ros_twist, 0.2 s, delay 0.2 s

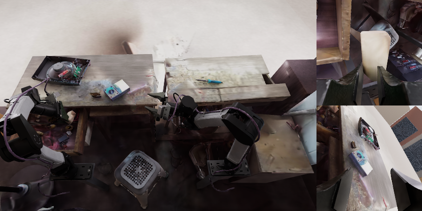R 281 9 211, 20 97 12, 63 -22 75, 65. L 243 445 95, 28 -38 -88, 17 -89 43, 21. Camera -183 -17 908, 53 -3 -85, -3 -100 1

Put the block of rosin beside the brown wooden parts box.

right_twist: {linear: {x: 0.000, y: 0.000, z: 0.000}, angular: {x: 0.00, y: 0.00, z: 0.00}}
right_gripper: {position: 0.065}
left_twist: {linear: {x: 0.020, y: -0.131, z: 0.062}, angular: {x: -0.36, y: 0.26, z: 0.00}}
left_gripper: {position: 0.000}
